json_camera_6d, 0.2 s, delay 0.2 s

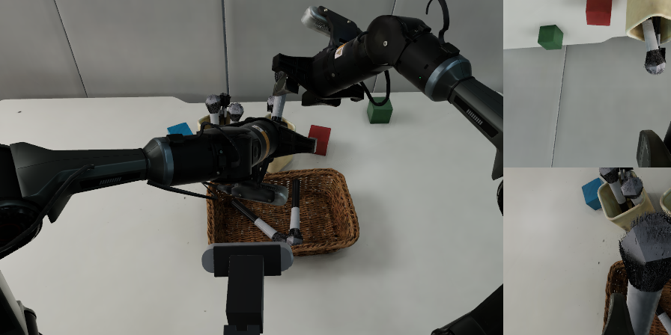R 70 -124 772, -51 16 84, 85 22 47, 50. L 37 -58 782, 30 -20 93, -95 -16 27, 17. Camera 834, 0 -66 -75
{"right": {"position": [0.070, -0.124, 0.772], "rotation": [0.109, -0.961, 0.253, 0.852, 0.222, 0.475], "gripper": 0.050}, "left": {"position": [0.037, -0.058, 0.782], "rotation": [-0.100, 0.967, 0.235, -0.950, -0.163, 0.267], "gripper": 0.017}}

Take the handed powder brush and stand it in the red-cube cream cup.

{"right": {"position": [0.057, -0.122, 0.786], "rotation": [0.113, -0.961, 0.252, 0.848, 0.225, 0.480], "gripper": 0.050}, "left": {"position": [0.039, -0.056, 0.783], "rotation": [-0.103, 0.965, 0.239, -0.947, -0.168, 0.272], "gripper": 0.000}}
